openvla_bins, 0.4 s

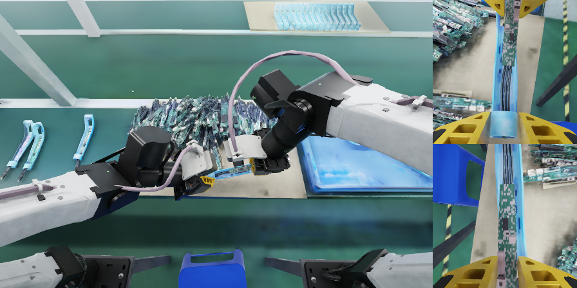R 95 52 472, -28 51 81, -17 -86 48, 14. L -18 80 484, 80 12 58, 23 84 -49, 20. Camera 559, -1 -49 -87

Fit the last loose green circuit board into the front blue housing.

118 132 131 127 120 133 0 128 128 128 128 128 128 22
